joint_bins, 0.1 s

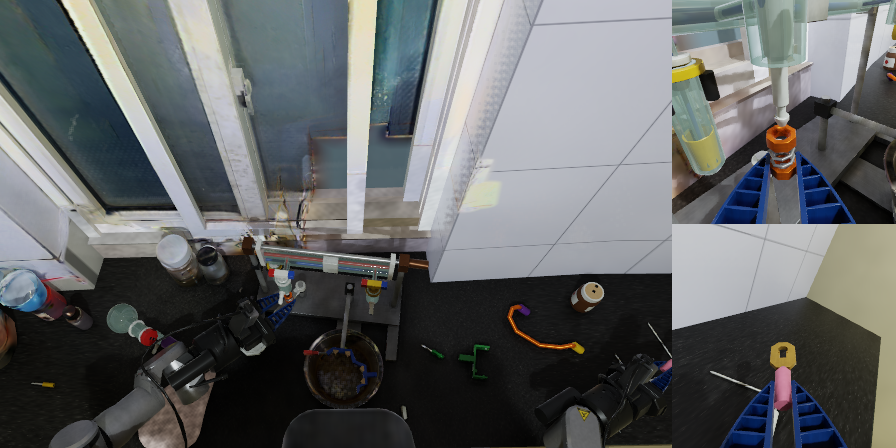R joints 15 -37 -11 -92 47 48 -14, 285 -711 130, 47 -87 -18, -79 -50 37, 13. L joints -27 56 -55 -85 19 -28 61, 456 101 124, 60 -79 -13, -80 -60 0, 19. Camera 45 -24 1316, 45 1 -89, -1 -100 -2

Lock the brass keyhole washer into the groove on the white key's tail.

129 127 130 124 126 126 126 0 128 128 128 128 128 128 128 0
